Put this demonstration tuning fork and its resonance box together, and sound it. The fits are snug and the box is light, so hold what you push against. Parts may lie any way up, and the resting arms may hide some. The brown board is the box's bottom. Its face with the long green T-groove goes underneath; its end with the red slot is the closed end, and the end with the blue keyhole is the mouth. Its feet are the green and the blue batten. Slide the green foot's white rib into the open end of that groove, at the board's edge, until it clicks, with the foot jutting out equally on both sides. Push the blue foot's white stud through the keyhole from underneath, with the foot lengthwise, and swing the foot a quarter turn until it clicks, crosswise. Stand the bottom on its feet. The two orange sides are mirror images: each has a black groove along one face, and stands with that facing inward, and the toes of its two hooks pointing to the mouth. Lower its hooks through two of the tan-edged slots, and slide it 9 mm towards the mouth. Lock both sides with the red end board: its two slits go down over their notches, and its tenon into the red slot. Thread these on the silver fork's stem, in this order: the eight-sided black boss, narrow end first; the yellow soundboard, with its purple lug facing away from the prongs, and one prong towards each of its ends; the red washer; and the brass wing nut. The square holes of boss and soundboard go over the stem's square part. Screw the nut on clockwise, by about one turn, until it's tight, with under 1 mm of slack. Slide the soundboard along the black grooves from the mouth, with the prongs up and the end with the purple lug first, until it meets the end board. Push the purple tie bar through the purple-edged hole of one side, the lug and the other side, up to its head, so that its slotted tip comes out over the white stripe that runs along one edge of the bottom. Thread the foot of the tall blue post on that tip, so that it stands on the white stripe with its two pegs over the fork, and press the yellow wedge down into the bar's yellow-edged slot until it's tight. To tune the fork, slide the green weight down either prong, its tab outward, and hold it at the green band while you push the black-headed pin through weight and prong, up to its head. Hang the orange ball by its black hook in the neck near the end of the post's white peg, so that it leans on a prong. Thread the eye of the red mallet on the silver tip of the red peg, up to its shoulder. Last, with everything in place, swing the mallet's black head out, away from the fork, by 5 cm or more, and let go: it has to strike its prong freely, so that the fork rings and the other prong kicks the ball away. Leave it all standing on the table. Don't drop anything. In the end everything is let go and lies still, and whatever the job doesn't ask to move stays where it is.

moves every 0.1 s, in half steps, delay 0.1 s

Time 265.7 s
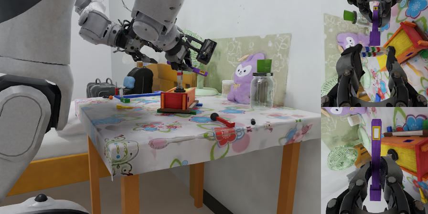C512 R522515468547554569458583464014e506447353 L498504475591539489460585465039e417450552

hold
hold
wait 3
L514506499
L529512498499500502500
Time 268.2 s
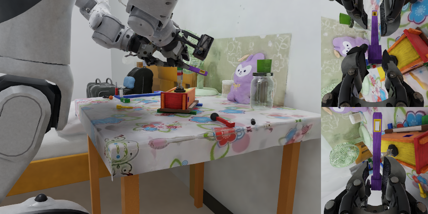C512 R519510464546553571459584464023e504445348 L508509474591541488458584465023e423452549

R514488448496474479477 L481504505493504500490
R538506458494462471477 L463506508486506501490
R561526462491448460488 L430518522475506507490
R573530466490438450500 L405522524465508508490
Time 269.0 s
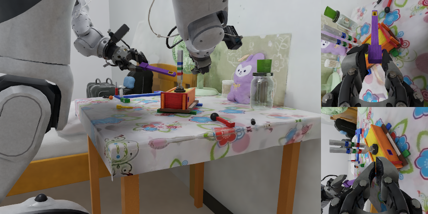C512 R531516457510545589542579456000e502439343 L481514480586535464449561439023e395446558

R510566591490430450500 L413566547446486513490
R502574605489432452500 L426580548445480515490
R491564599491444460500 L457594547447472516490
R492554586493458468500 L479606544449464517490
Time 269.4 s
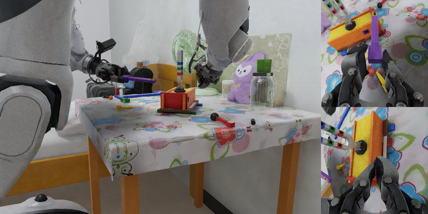C512 R533528474483552584582554483000e512444368 L465527488588527461454526415023e382449557

R487546566497474482500 L505582528466470510490
R488540557498488492500 L517562514479478509490
R489530535498494496500 L530528501489488503490e503536479
R491518520 L532510493e504522486
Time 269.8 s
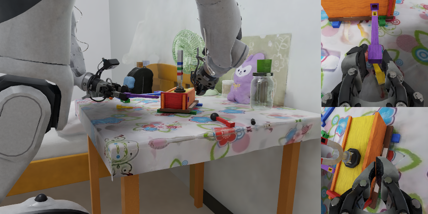C512 R531536487476556579590543496000e512449385 L466542494593526472471502404023e384460551

R497508505 L520500493
R500504500 L508498498
hold
hold
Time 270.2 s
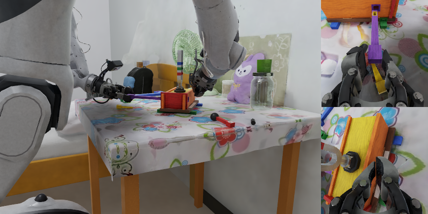C512 R530537489476557579590543497000e511451388 L469543493593526473472501404023e384463550

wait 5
L501500498
L502500497
L501500494
L502498492499500497490
L506498494
L507500495
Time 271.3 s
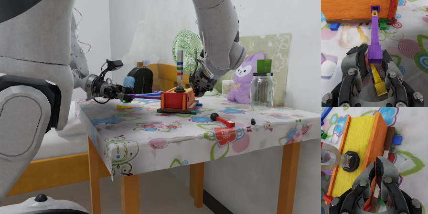C512 R530538488476557579590543497000e511451388 L470543492593525473472501404023e385463549

L509500496
L512500495
L511498497
L509498496
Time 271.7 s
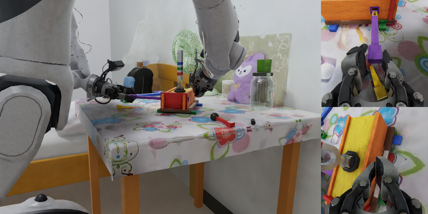C512 R530538488476557579590543497000e511451388 L471543491593525473472501404023e385464549

L508500498
L509498496
L508500498
L508500498
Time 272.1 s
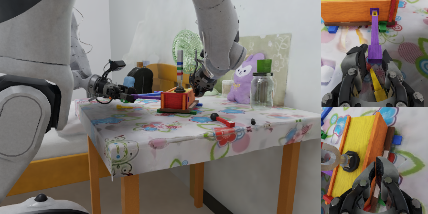C512 R530538488476557579590543497000e511451388 L473543491593525473472501404023e386464549

L508500498
L505498499
hold
hold
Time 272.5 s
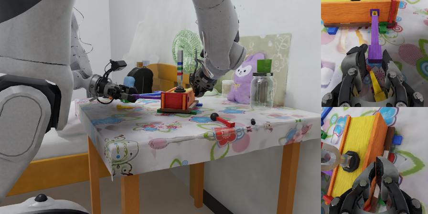C512 R530538488476557579590543497000e511451388 L474543491593525473472502404023e387465549

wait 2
R496500502
R493498505
R488496505503496499500 L503500499
R488494505
R495496501 L511500497
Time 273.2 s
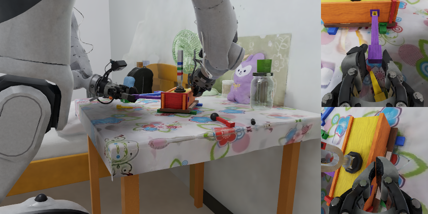C512 R529537489475556579590543498000e511451388 L474543491593525473472501404023e387465549

L517500494
R503498499 L525500493
L526500492
L527500493
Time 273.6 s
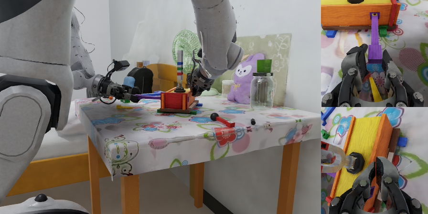C512 R528537490475556579590543499000e511451388 L477543490593525473472501404023e388465548

L527500493
L527500493
L527500493
L527500493
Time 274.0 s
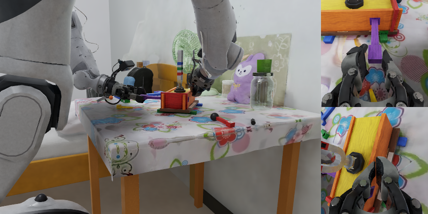C512 R528537489475556579590543499000e511451388 L482543488593525473472501404023e392467547

L527500493
L527500493
L527500493
L527500493
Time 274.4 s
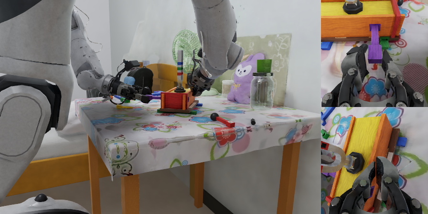C512 R528537489475556579590543499000e511451388 L487543487593525473472501404023e394468546

L527500493
L527500493
L527498493501500503490
L527500493
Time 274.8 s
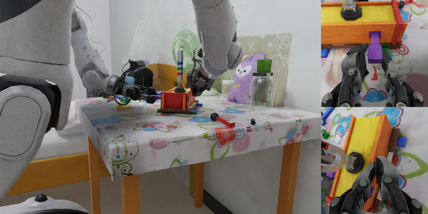C512 R528537489475556579590543499000e511451388 L493543485593525473472501404023e398470544

L528498491e507512488
L525498493e504512489
L519500495
L516500496
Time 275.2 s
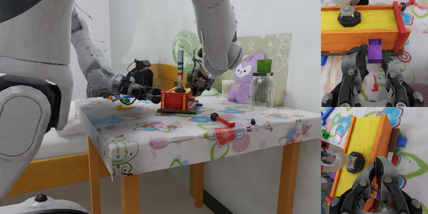C512 R528537489475556579590543499000e511451388 L498543483593526473472501404023e400471543

L515498495
L512498495
L511498497
L507498500
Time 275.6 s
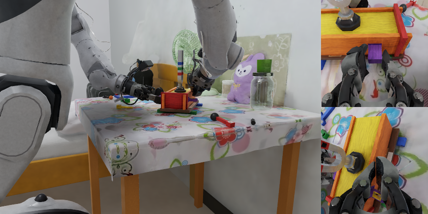C512 R528537489475556579590543499000e511450388 L500543483593526473472501404023e401472542

L504498500
L504498500
L504498500
L503498499
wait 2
R503490488 L503500499499500497514
R508482474 L503500499499500497511
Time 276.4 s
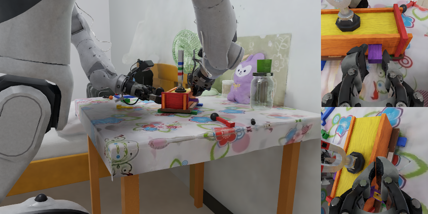C512 R528537489475556579590543499000e511450387 L501543483593526473472501404024e401472542

R511482474 L500500500500500500507
R511486476 L493504500
R504492489 L471496506
R503498495 L450490515501498503500
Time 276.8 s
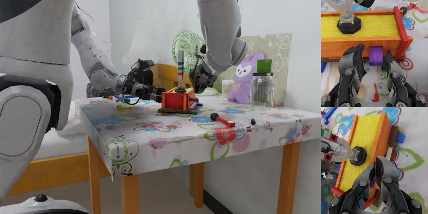C512 R529534485475556579590543499000e512448383 L501542483593525473472501404033e402472542

L443496534498494511500
L450500547497490517500
L458504580497480529505
L463506601495474536505
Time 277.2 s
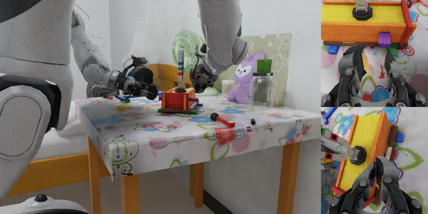C512 R530533485475556579590543499000e512447383 L493541490593530477476499403033e395467547

L466500623495468541500e443442534
L463500636496464544500e445438531
L459500638496464544500
L459500635495466545500
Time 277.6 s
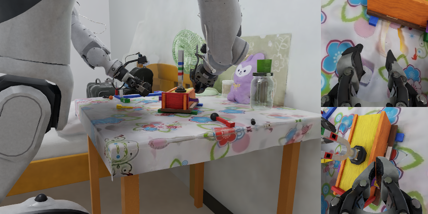C512 R530533485475556579590543499000e512447383 L485542513582557496501491400037e385455554

L464496638496464546500
L466496639497464545500
L467496633498466540500
L468498632498468540500e504488505
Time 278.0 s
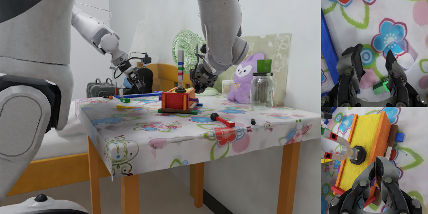C512 R530533485475556579590543499000e512447383 L475544544553584512532493406037e381444558

L476498602498474531500e508500502
L485498577500480521500
L488504537497490512500
L496500519500496504500
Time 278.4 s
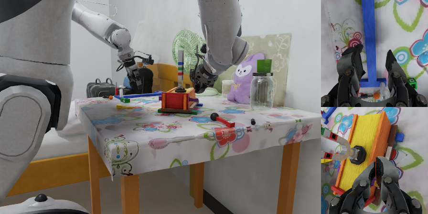C512 R530533485475556579590543499000e512447383 L470543563532593517548500412037e383443559

L496502502
L497502501
L496504500
L496504500
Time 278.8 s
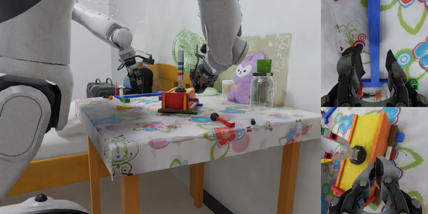C512 R530533485475556579590543499000e512447383 L470543564531594518549500413037e383443559

L496504500
L496504500
L496504500
L496504500
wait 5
L505514503
L509530508
L512544507
L514550508
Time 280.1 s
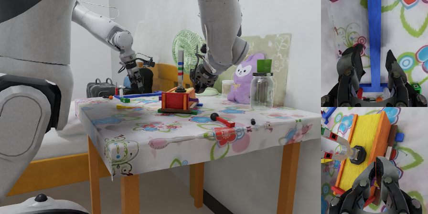C512 R530533485475556579590543499000e512447383 L471547565531594518549500413037e385445559

L510536506
L505520503
L503506502500500500473
L501502498500500500473
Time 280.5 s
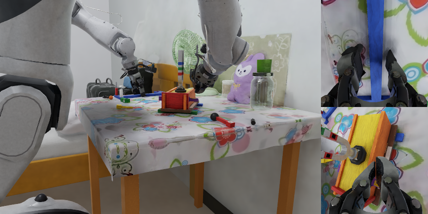C512 R530533485475556579590543499000e512447383 L473553566530594518549501413037e389449557

L500500500500500500483
L500500500500500500488
L500500500500500500488
L500500500500500500488
R496492491503500502528 L500486500
R492484482508502502528 L500472500
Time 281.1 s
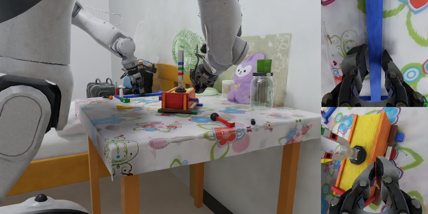C512 R529533484475555579590543499003e512447381 L473553566530594517549501413023e388448558

R486462460521508503520 L507450492494498494490
R476444442532512505505 L515436486487496490490
R462438441546526504500 L524438466470492480490
R448434454557538501500 L532444449456488472490
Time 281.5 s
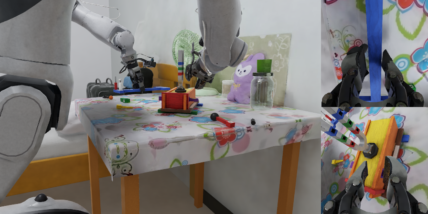C512 R526526478477544587590544501027e512446371 L473546564532594513550495413023e385445559

R427454479554542499500 L532444433443480467490
R424468504546546497500 L537438420431472463490
R416478530538546494500 L539434416428466468490
R413486542534544494500 L537434415427462474490
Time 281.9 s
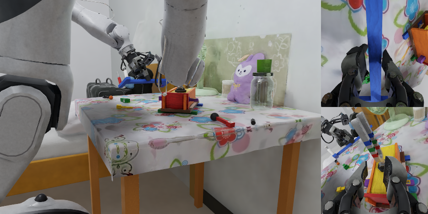C512 R516514474514503599591540486027e504456357 L482532547558579478555443439023e378442558

R411488555528542491500 L540432410429456480490e476518489
R415492559524544491500 L540436407428452488490e477524487
R423494557518538489500 L539434400427450499490
R431498552512532491500 L539432400429450507490
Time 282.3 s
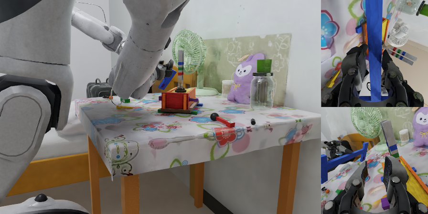C512 R502511483545482588586535463027e496474368 L491519529576555467558418497023e374445557

R460496546508524493500 L542428399432452518490
R479494544506516497500 L540430398434456526490
R502490536504508498500e473522526 L541428406441462530490
R509490528e486512513 L538432411447468536490
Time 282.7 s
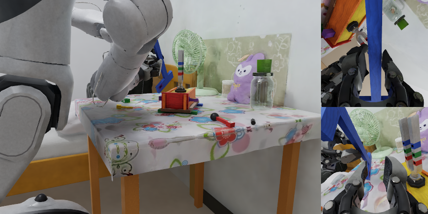C512 R496510492557475579581532452027e487484380 L498507511579553470560442556023e376451554

R509496512 L535438432460480530490e551558479
R501498505 L528448447470488524490e551548479
L519468472483492513490
L513478485494498503490
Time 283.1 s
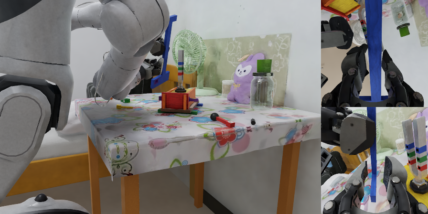C512 R497509494557475578581532451027e485485381 L503498498571562466559474576023e385461551

L505490496
L504492498
L503494499
L503494499
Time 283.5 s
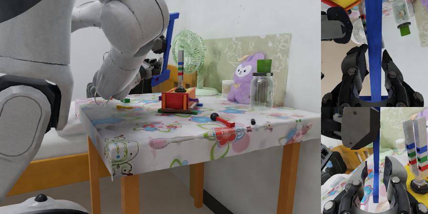C512 R497509494557475578581533451027e485485381 L504497497570563466559476577023e387462550

L503494499
L503494499
L502494501
hold
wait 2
